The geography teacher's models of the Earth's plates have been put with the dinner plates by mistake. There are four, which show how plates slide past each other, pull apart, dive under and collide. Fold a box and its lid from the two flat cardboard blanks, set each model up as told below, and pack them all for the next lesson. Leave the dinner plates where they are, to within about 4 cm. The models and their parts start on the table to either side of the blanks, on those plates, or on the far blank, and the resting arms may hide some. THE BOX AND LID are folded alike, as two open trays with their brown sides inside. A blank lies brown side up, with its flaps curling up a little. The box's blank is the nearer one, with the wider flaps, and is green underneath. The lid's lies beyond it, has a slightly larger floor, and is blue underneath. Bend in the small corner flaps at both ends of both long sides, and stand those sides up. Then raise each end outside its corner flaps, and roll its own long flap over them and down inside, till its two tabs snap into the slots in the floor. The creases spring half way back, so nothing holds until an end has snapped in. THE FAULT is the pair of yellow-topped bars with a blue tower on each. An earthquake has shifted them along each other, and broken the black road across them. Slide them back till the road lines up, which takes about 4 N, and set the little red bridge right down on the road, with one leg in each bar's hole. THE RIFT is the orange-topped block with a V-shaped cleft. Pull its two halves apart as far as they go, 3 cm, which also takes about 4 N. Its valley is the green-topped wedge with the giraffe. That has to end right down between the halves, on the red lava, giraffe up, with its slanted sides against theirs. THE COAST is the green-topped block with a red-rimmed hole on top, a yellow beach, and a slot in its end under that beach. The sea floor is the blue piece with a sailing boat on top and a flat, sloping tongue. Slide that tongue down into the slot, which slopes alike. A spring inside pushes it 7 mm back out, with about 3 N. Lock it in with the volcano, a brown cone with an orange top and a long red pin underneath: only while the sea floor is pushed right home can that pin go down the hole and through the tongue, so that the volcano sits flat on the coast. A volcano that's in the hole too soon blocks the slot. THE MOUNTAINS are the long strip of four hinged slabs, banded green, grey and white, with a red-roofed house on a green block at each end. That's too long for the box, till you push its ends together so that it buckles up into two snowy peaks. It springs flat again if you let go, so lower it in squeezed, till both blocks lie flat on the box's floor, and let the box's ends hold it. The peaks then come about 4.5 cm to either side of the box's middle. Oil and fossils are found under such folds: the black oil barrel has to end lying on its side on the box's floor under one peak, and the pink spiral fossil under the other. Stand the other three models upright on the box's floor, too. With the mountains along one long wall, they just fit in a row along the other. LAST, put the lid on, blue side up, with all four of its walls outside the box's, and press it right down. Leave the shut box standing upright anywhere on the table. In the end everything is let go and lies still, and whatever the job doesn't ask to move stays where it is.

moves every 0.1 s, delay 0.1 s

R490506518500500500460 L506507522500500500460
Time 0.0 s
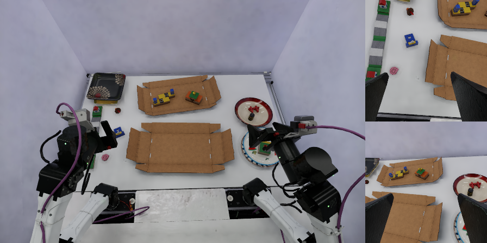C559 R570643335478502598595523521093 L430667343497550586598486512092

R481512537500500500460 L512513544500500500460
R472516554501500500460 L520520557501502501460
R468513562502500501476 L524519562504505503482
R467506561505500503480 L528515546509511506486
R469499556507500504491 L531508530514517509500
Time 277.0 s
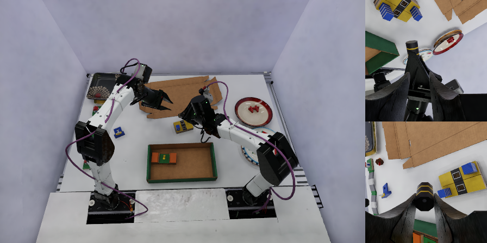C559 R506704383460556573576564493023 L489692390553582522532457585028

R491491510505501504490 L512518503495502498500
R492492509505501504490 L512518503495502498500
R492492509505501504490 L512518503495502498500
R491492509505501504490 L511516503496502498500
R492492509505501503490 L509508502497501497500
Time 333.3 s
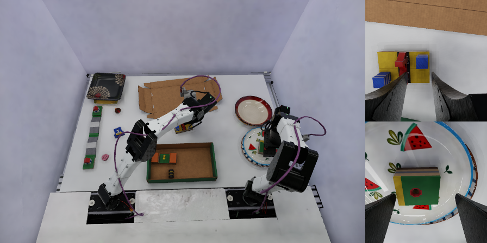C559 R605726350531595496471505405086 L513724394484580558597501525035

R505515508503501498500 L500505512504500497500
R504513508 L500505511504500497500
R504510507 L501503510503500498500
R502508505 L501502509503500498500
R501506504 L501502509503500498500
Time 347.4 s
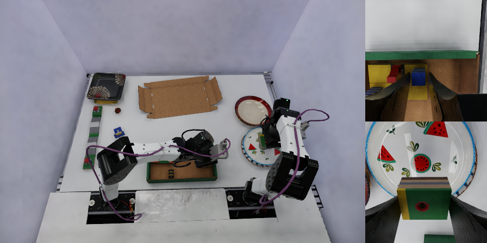C559 R599713351531595507503506400062 L538728332564577500500499400026

R462497493494461506490 L500456500
R461498493495461506490 L499447499
R460500492495461506490 L478455505497491501500
R460502492495461506490 L458465511494481503500
R460503491495461506490 L441476517492472504500
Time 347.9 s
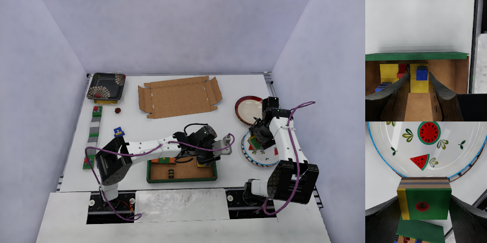C559 R588710350523596515545503411062 L538717334565576501504498400026

R460505489495461505490 L432488520490466507500
R460506488494461505490 L430496519489465508500
R460506487494461505490 L432498517488464509500
R460507487494462504490 L432497517488464508500
R460508487495462504490 L432496516488464508500
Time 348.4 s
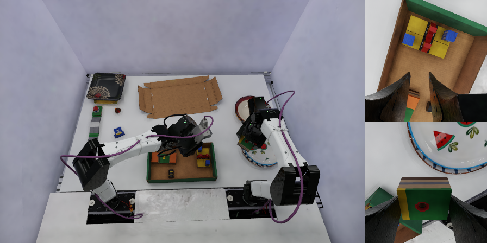C559 R576710349513597521579502439062 L515714345556581516542488410026

R460507487495462504490 L432496515489464508500
R460507487496462504490 L431497514489464508500
R461507488496462504490 L430498513488464508500
R460507490497461504490 L429499512488465508500
R460507492498461504490 L427499512488465509500
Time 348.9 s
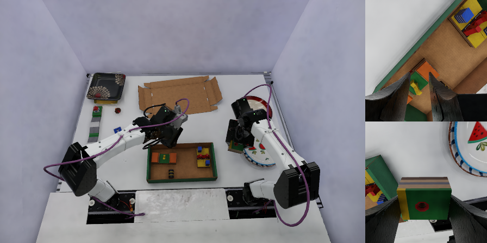C559 R564710345503598521598502479062 L493713356543586527576482438026

R460506494498462504490 L427500510488465509500
R459506495498462504490 L425501510487466509500
R458506496498462504490 L425499510488466509500
R457503498500461505490 L425497512488466508500
R456501499501461506490 L427495513489467508500
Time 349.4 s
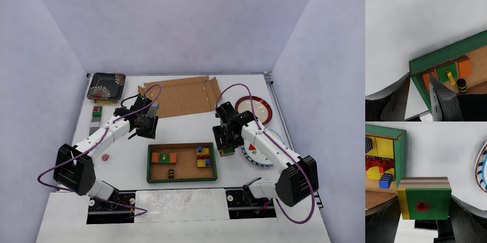C559 R552711343493598518597502523062 L465715365524593529596482478026

R456501499501461506490 L428495516489467508500
R455501498501461506490 L428498515488467509500
R454502497501461506490 L429501513487468509500
R453502496501461506490 L430501511486468508500
R452502496501461506490 L437511509487470508500
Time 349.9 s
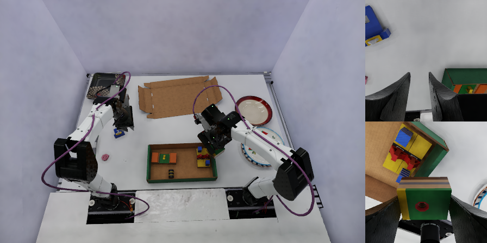C559 R540711343484598515578503562062 L437716377507596525597487520026

R451502496501461507490 L443522506487471507500
R450503495502461507490 L464519498490480506500
R450503495502460507490 L480509494493488505500
R448503494502460508490 L493496495497495504500
R448503494502460508490 L497492496499497504500
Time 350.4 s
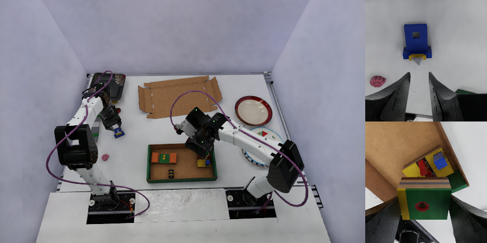C559 R526711343476597509544503590062 L422724379499599516590494543026

R448503493501460508490 L497492496499498504500
R447503491501460508490 L497492496499498504500
R459502492500470507490 L497492496499498503500
R472502493499480506490 L498492496499498503500
R484502494498488505490 L498492496499498503500
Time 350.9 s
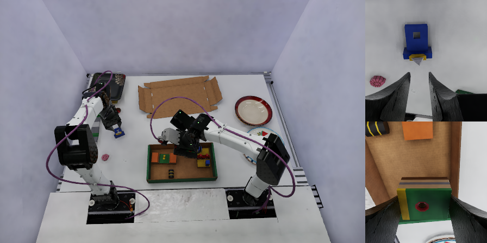C559 R512712343471596502509501600062 L422724379499599516590494543026

R487501495497492505490 L498492496499498503500
R488502494497494505490 L498492496499498503500
R488502494497495505490 L498492496499498503500
R488502494497495505490 L498492496499498503500
R488502494497495505490 L499493496
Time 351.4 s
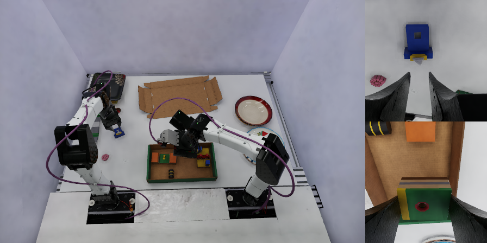C559 R512712343471596502506500600062 L421723379497599516589495545026

R488502494497495505490 L500494496
R488502494496496504490 L500496496
R488502494496496504490 L500495496
R490502494497496504490 L500496497
R491502495497496503490 L500496497
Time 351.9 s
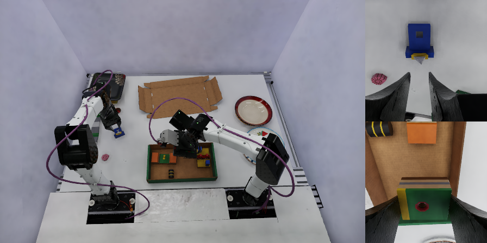C559 R512712342470595500505501600062 L421723379496599515589496545026

R491502496497497503490 L500495497
R491502495497497503490 L500495497
R491502495497497503490 L500495497
R491502496498497503490 L500495497
R492502496498497503490 L500495497
R492502496498497503490 L500496498
R492502496497497503490 L500496499
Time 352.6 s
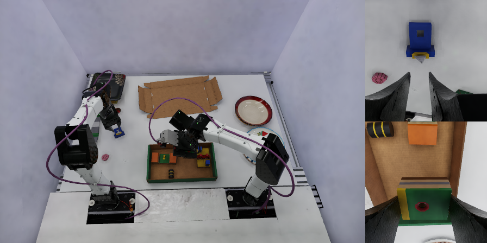C559 R511712343469595500504501600062 L421723378496599514589497545026

R492502495497497503490 L500496500
R492502495497497503490 L500496500
R492502496498497502490 L501497501
R493502496498498502490 L500497500
R493502496498498502490 L501497501
R493502496498498502490 L500497500
R493502496498498502490 L500497501
R492512497497498503490 L501502500501500500540
R491521497496498503490 L501506500501501500540
R492531498496498503490 L501511500501501500538
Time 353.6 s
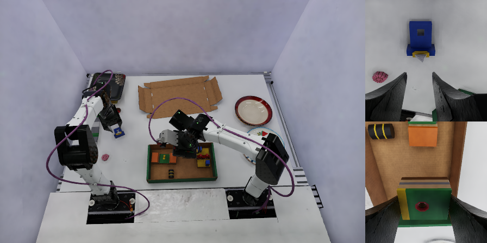C559 R509712343467594500504501600062 L421722378496599514589497545065

R497539496496498501490 L501516499501501500511
R501542495496498500490 L501521498500501500507
R501540497497499500490 L502523498
R500529498 L501518500
R500527498 L501520501
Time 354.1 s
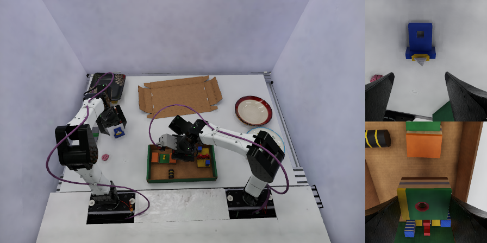C559 R509724342467594497503504600062 L421726378496599515589497545075

R500525498 L500523500
R502526497 L500525499
R504524496 L500526499
R504520495 L500526499
R504517495 L500527499
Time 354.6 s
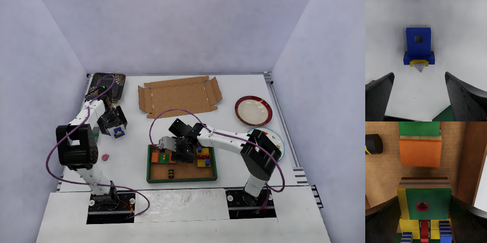C559 R508730343466594498503503600062 L421728379496598517589496545075

R504516495 L500527497
R505517494497499499490 L500527497497501500500
R506519494497499499490 L499527497
R507518493497499499490 L499526497
R507516493497499499490 L499524496497500500500
